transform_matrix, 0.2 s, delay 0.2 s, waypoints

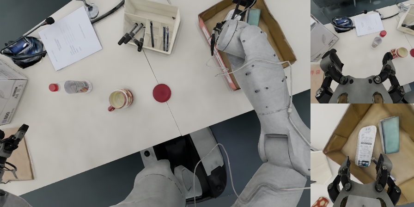R 487 -506 69, 36 -22 -91, -68 -72 -10, 82. L 459 348 319, 78 -20 -59, -26 -96 -2, 120. Camera 349 -298 771, -3 24 -97, -39 -90 -21
right matrix: 0.637 -0.682 0.359 0.487 -0.653 -0.725 -0.218 -0.506 0.409 -0.096 -0.907 0.069; gripper: 0.082
left matrix: 0.563 -0.263 0.784 0.459 -0.170 -0.964 -0.202 0.348 0.809 -0.019 -0.588 0.319; gripper: 0.120

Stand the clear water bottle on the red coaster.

right matrix: 0.639 -0.681 0.358 0.480 -0.652 -0.726 -0.218 -0.504 0.409 -0.094 -0.908 0.101; gripper: 0.083
